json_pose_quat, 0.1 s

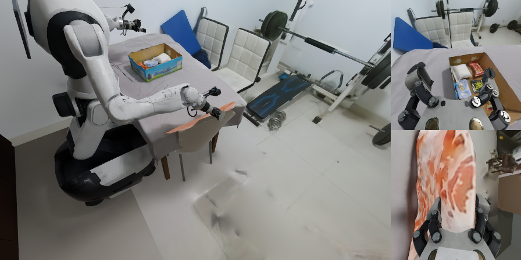R 473 -552 82, 67 -33 -66, 5 -88 48, 71. L 435 316 277, 96 -13 -26, -13 -99 1, 120. Camera -52 -1027 782, 39 51 -77, 82 -57 4
{"right": {"position": [0.473, -0.552, 0.082], "rotation": [0.223, 0.906, 0.111, 0.343], "gripper": 0.071}, "left": {"position": [0.435, 0.316, 0.277], "rotation": [0.045, 0.792, -0.048, 0.607], "gripper": 0.120}}

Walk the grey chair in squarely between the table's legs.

{"right": {"position": [0.455, -0.533, 0.061], "rotation": [0.206, 0.915, 0.110, 0.328], "gripper": 0.065}, "left": {"position": [0.436, 0.316, 0.277], "rotation": [0.045, 0.791, -0.047, 0.608]}}
